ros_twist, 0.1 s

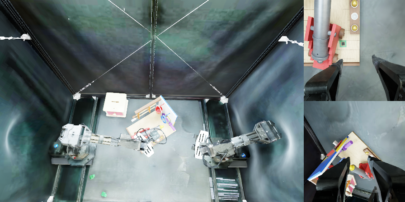R 35 -258 233, 42 11 -90, -89 22 -39, 30. L 24 19 135, 22 -24 -95, -79 -61 -3, 50. Camera -209 9 1248, 44 -1 -90, 2 -100 2

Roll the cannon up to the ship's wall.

right_twist: {linear: {x: 0.000, y: 0.000, z: 0.000}, angular: {x: 0.00, y: 0.00, z: 0.00}}
right_gripper: {position: 0.031}
left_twist: {linear: {x: 0.062, y: 0.120, z: -0.065}, angular: {x: 0.03, y: 0.04, z: -0.38}}
left_gripper: {position: 0.050}
